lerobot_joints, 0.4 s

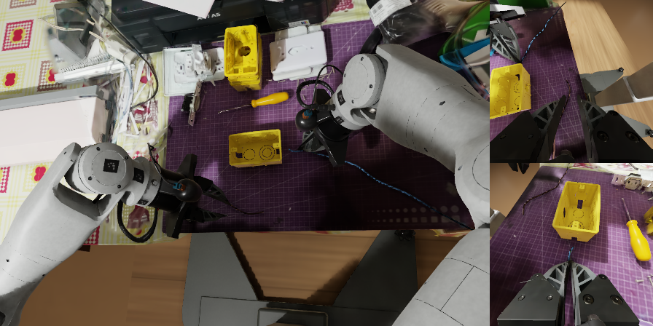R joints -8 -54 -35 -69 45 -10 48, 414 -98 11, -15 55 -82, 97 25 -1, 3. L joints 81 -50 -58 -113 13 29 -76, 281 38 61, -8 -58 -81, -99 12 0, 25. Camera 152 -203 860, 25 24 -94, 7 -97 -23
{"right_j1.pos": -7.9, "right_j2.pos": -53.9, "right_j3.pos": -35.3, "right_j4.pos": -69.4, "right_j5.pos": 45.1, "right_j6.pos": -10.4, "right_j7.pos": 48.4, "right_grip.pos": 3, "left_j1.pos": 81.2, "left_j2.pos": -50.1, "left_j3.pos": -58.4, "left_j4.pos": -113.3, "left_j5.pos": 13.5, "left_j6.pos": 29.5, "left_j7.pos": -75.8, "left_grip.pos": 31}

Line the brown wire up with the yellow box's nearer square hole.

{"right_j1.pos": -7.8, "right_j2.pos": -54.1, "right_j3.pos": -35.0, "right_j4.pos": -69.6, "right_j5.pos": 45.2, "right_j6.pos": -10.4, "right_j7.pos": 48.5, "right_grip.pos": 0, "left_j1.pos": 80.2, "left_j2.pos": -49.3, "left_j3.pos": -57.3, "left_j4.pos": -113.1, "left_j5.pos": 12.8, "left_j6.pos": 29.7, "left_j7.pos": -75.2, "left_grip.pos": 29}
